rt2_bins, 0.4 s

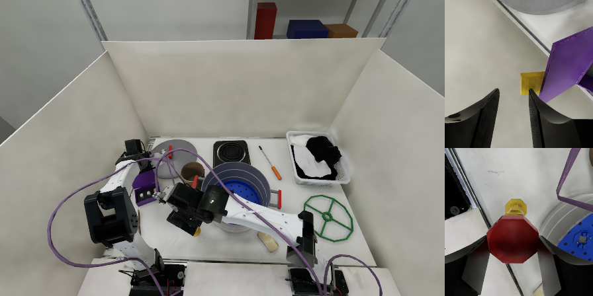R 148 170 217, 19 50 -85, 93 -36 0, 56. L 428 490 151, 55 28 -78, -71 -34 -62, 34. Camera -75 35 873, 65 4 -76, 3 -100 -2

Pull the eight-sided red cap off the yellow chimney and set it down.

0 128 128 139 128 129 128 211 128 128 128 128 128 128 154
